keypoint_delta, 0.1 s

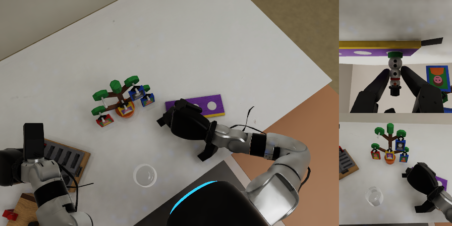R 21 718 268, -13 49 86, -99 -1 -15, 20, tips -4 84 145, 2 121 142, -47 55 75. L -413 696 110, 11 94 32, -96 1 28, 25, tips 11 84 134, 12 127 132, 55 59 66. Camera 765, -1 95 32, 100 1 0

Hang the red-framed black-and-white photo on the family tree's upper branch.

R500500500492500499506500501i500500500 L500499500493499503506499499t500500500i500499500m500500500
